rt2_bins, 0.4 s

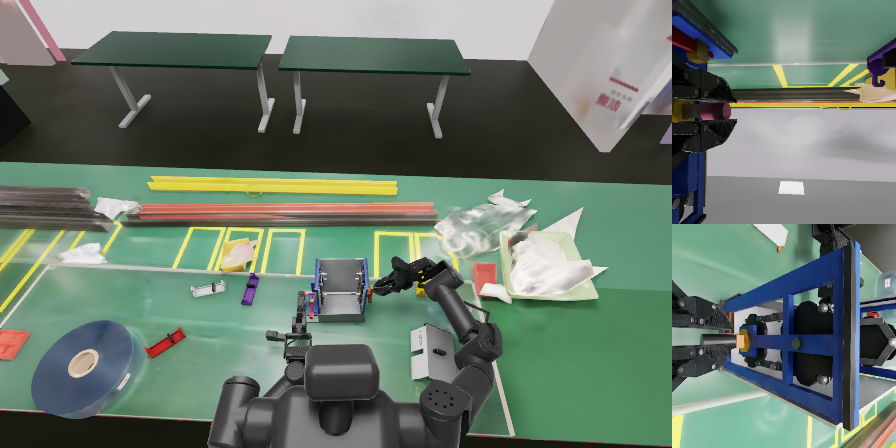R 538 -151 150, -4 71 -71, 100 6 0, 18. L 514 163 108, 100 5 -1, 1 0 100, 22. Camera -105 0 1324, 64 2 -77, 4 -100 1

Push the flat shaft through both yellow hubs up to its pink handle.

0 128 128 128 128 128 128 233 128 125 128 129 130 130 235
